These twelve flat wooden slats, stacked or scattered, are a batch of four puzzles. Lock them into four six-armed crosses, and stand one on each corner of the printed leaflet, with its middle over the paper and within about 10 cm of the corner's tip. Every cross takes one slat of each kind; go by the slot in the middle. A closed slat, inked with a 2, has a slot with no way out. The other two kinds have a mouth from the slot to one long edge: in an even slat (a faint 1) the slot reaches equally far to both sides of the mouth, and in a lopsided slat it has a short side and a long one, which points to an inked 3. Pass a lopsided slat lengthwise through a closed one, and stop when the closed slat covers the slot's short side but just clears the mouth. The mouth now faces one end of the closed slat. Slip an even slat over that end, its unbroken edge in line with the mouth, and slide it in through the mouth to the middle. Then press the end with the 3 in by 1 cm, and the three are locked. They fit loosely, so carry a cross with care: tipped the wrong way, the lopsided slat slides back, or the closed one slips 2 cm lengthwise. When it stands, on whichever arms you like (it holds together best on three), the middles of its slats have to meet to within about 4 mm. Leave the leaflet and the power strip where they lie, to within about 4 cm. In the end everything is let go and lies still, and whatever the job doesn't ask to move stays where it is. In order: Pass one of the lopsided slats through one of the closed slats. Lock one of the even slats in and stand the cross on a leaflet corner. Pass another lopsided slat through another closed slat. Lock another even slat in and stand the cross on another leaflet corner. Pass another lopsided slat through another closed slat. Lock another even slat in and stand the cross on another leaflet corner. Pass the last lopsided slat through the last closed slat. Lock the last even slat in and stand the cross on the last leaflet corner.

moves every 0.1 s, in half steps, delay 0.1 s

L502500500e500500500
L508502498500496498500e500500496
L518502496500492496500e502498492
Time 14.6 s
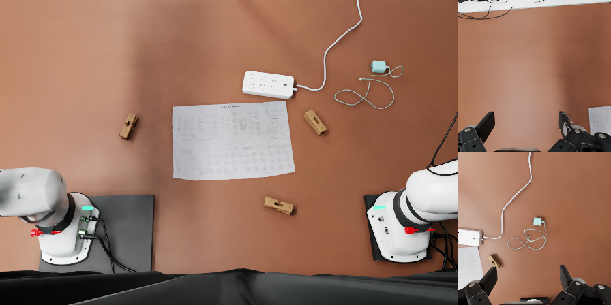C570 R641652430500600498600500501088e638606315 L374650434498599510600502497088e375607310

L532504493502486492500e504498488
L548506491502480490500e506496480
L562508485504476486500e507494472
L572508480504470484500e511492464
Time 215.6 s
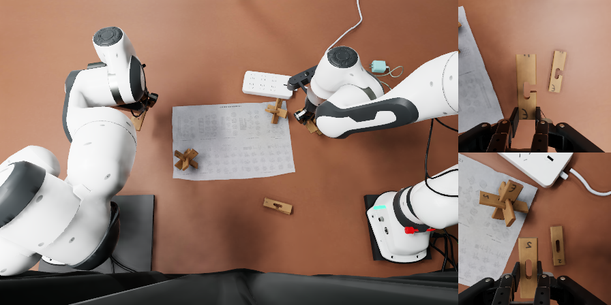C570 R567750367500600500588500548027e626605303 L429748378500600500403499523027e431632269

hold
hold
hold
hold
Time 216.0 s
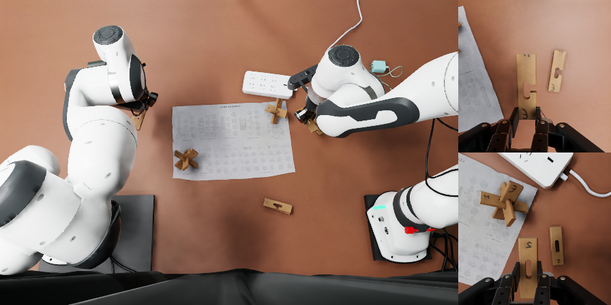C570 R567749367500600500587500549027e627605303 L429748378499600500403499523027e432632269

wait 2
R488494496504494500490 L518490502500500492490
R478484493508486500490 L536476503498500486490
R464472491514476500490 L560460505495498474490e488486502
R458462491518468500490 L580446506495498462490e480478506
R466466495518474500490 L568456506495498466490
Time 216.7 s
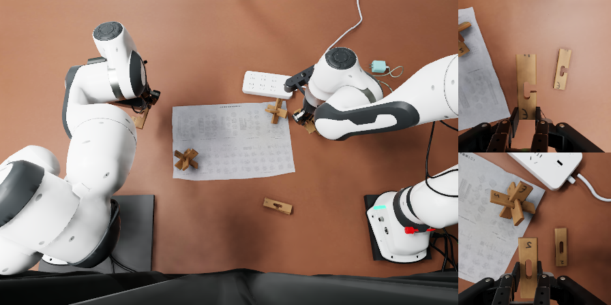C570 R564748366499600502584499554027e627605301 L433745378504600499403504523027e431632269

R466464495520468498490 L570454506495500460490
R464462495524462497490 L578452504495500452490
R472472497520468498490 L564462500495500458490e470466519
R468470495522466497490 L568458500493500454490e463458527
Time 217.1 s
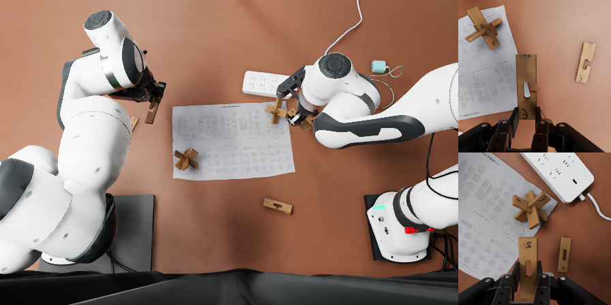C570 R559743364500600509575494566027e628604297 L442739380520598497404520521026e430630270

R464468495524460495490 L572454500491500450490
R460464495528454495490 L580448504491500444490
R456462493530452493490 L582444508491498440490
R456462493530450493490 L580442510490498436490
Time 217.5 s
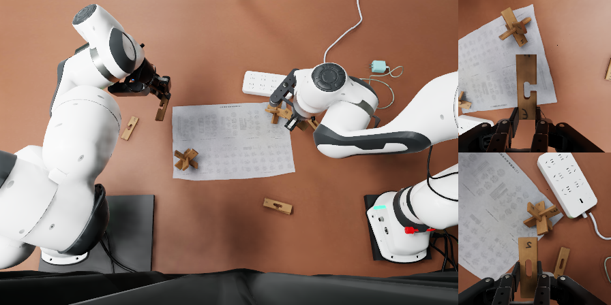C570 R554739363500598519560485578027e628604293 L452733380538592494410539519026e426626274

R456462493530450491490 L580442510488498436490
R456462495530450491490 L578442508488498436490
R456462495530450489490 L578440510488498434490
R456462495530452489490 L576438510488498434490
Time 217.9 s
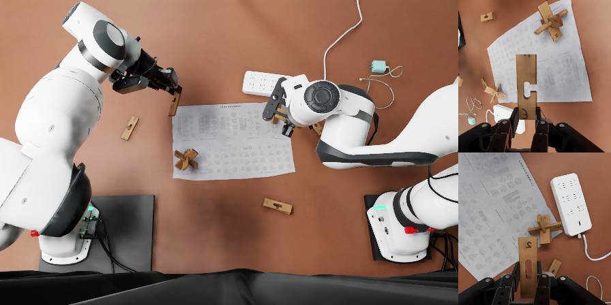C570 R549734361500595531539471588027e629604288 L462726381561579490423562516026e419619281

R456462497530452487490 L576440510488498436490
R456462499530452485490 L578438512488498436490
R458462499530452483490 L580436512488498436490
R460462499528454479490 L582432512488496434490
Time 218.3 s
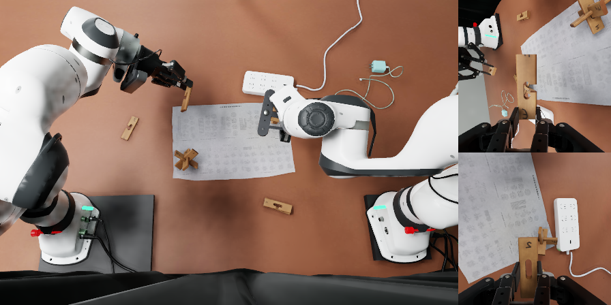C570 R543729359498590543515457589027e629604284 L472719382579559486442580512026e411614291

R462462499529456477490e500500494 L582426514490496434490
R460462499529456477490 L582418516490494434490
R458462497529456477490 L582414518492494436490
R464474495520468484490 L558438517495494456490
